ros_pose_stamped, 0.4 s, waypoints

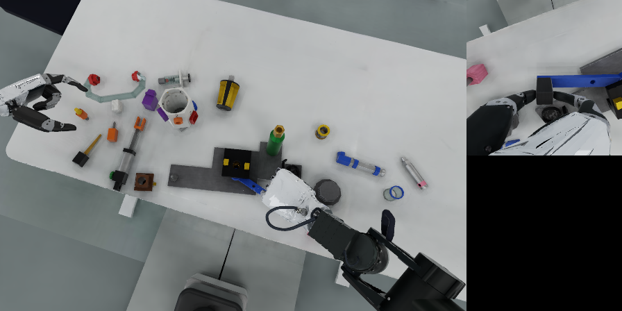R 361 -71 50, 13 -2 -99, 24 97 1, 19, tips -1 107 196, -2 159 204, -11 117 143, -31 122 144, -48 129 144. L 375 379 178, 21 -92 -34, 97 25 -6, 76, tips 25 82 197, 27 182 208, 31 119 145, 49 121 142, 66 128 140. Camera 241 -21 760, 25 12 -96, 36 -93 -2
right_pose: {position: {x: 0.3615, y: -0.0709, z: 0.0500}, orientation: {x: 0.123, y: 0.990, z: -0.003, w: 0.066}}
right_gripper: {position: 0.0188}
right_thumb: {thumb_x: -0.0005, thumb_y: 0.1069, thumb_z: 0.1958}
right_index: {index_x: -0.0016, index_y: 0.1591, index_z: 0.2039}
right_middle: {middle_x: -0.0110, middle_y: 0.1171, middle_z: 0.1432}
right_ring: {ring_x: -0.0305, ring_y: 0.1218, ring_z: 0.1442}
right_little: {little_x: -0.0480, little_y: 0.1294, little_z: 0.1444}
left_pose: {position: {x: 0.3754, y: 0.3792, z: 0.1776}, orientation: {x: 0.488, y: 0.657, z: -0.373, w: 0.438}}
left_gripper: {position: 0.0763}
left_thumb: {thumb_x: 0.0252, thumb_y: 0.0819, thumb_z: 0.1973}
left_index: {index_x: 0.0270, index_y: 0.1819, index_z: 0.2082}
left_middle: {middle_x: 0.0312, middle_y: 0.1190, middle_z: 0.1455}
left_ring: {ring_x: 0.0495, ring_y: 0.1212, ring_z: 0.1420}
left_little: {little_x: 0.0662, little_y: 0.1282, little_z: 0.1397}

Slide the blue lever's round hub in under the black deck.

right_pose: {position: {x: 0.3725, y: -0.0672, z: 0.0489}, orientation: {x: 0.122, y: 0.990, z: -0.002, w: 0.065}}
right_gripper: {position: 0.0000}
right_thumb: {thumb_x: -0.0005, thumb_y: 0.1065, thumb_z: 0.1959}
left_pose: {position: {x: 0.3754, y: 0.3792, z: 0.1774}, orientation: {x: 0.488, y: 0.656, z: -0.373, w: 0.438}}
left_gripper: {position: 0.0743}
left_thumb: {thumb_x: 0.0252, thumb_y: 0.0816, thumb_z: 0.1972}
left_index: {index_x: 0.0269, index_y: 0.1822, index_z: 0.2082}
